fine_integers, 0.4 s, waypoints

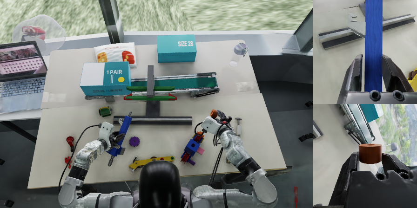R 335 -238 210, 87 6 -49, 46 -44 77, 31. L 303 174 103, 58 -53 -62, -48 -84 26, 24. Camera -30 8 1063, 45 0 -90, -3 -100 -2
33465,-23757,20989,19745,12794,12116,3146,30260,17394,10268,24358,-4892,10316,2388

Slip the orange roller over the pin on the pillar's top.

34800,-21118,22556,16597,14759,12399,0,30657,15276,11748,23296,-5638,10931,0
